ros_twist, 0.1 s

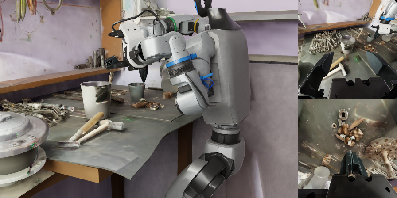R 293 -31 100, -1 -1 -100, 72 70 -2, 0. L 166 269 191, 88 -39 -27, -39 -92 7, 82. Camera -367 951 272, 53 -82 -21, -84 -54 -1

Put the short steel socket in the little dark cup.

right_twist: {linear: {x: 0.000, y: 0.000, z: 0.000}, angular: {x: -0.01, y: 0.02, z: -0.04}}
right_gripper: {position: 0.000}
left_twist: {linear: {x: 0.000, y: 0.000, z: 0.000}, angular: {x: 0.00, y: 0.00, z: 0.00}}
left_gripper: {position: 0.082}
